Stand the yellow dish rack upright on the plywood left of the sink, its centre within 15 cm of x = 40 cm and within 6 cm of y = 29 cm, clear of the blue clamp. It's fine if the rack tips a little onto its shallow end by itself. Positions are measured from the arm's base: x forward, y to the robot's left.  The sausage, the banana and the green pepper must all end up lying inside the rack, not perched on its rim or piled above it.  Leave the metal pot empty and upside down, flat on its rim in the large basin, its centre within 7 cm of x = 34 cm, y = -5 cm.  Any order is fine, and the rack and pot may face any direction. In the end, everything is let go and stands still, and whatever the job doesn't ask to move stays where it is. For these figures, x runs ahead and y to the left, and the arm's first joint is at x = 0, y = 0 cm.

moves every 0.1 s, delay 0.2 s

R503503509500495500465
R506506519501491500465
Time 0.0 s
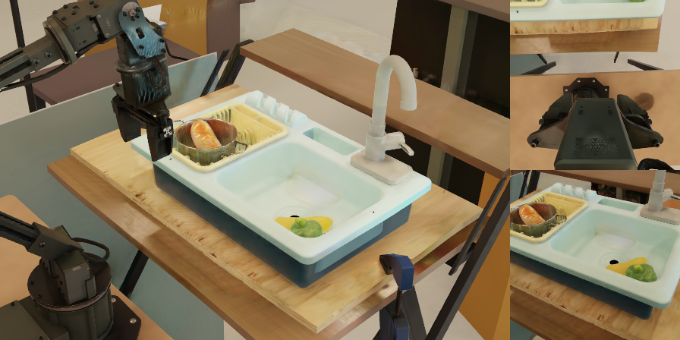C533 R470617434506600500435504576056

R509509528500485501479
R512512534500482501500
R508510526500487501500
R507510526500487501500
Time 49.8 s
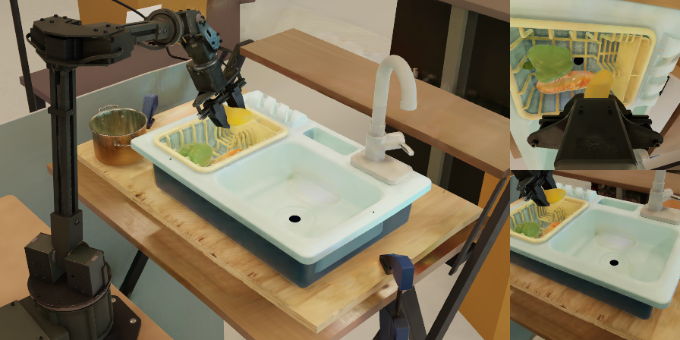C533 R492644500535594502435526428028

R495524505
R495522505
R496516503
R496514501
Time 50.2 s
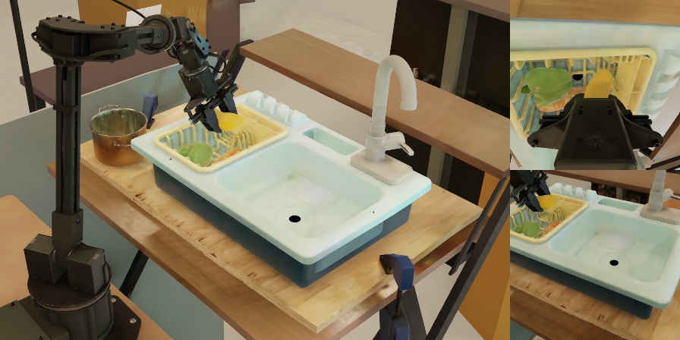C533 R490649503537593501433527431028

R497514501
R497515500
R497515500
R497512500
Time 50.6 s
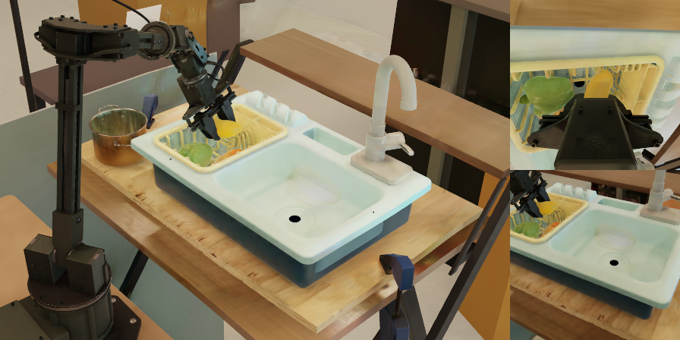C533 R489653504537593501433527430028

R499506501500501500514
R501502501501501500507
R501502501500500500505
R500503500
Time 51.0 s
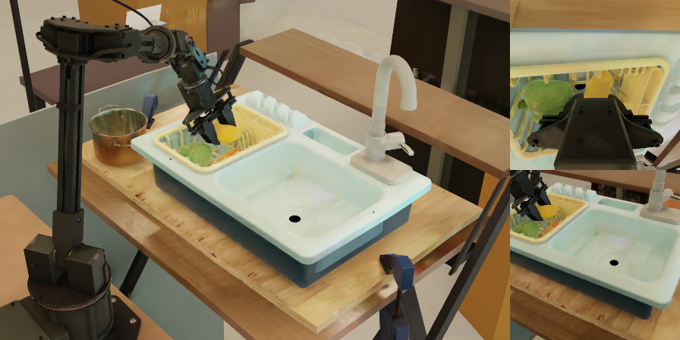C533 R489654504537593500433527431032

R499504500
R499504500
R499504500
R499504500
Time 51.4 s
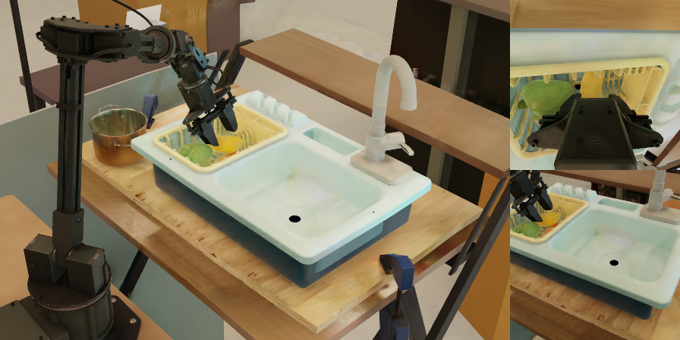C533 R489654504537593500433527431035

R500503500
R500503501
R500502500
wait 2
R500490501
R500480501501501500500
R495466499504500499500
R490456499507498498500
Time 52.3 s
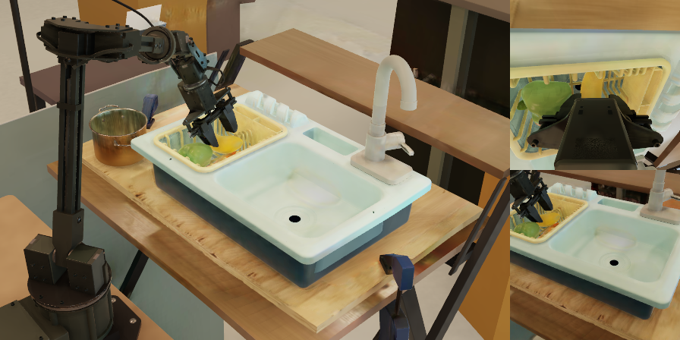C533 R489654504537593500433527431035

R479465498513496494500
R470481495516494492500
R464493493516492492500
R465495492516491491500
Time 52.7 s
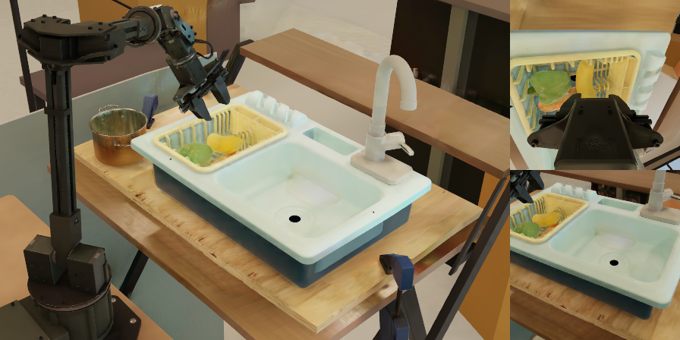C533 R485642504543590512436539434035

R465494492517491491500
R464494492517492492500
R464495492517492492500
R464496492516491491500
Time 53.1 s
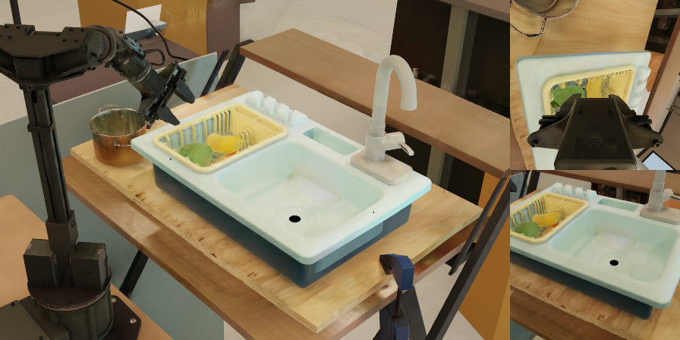C533 R472641501552577536449562440035

R463497492516490491500
R464497493516491492500
R467500492515492491500
R470503493515493490500
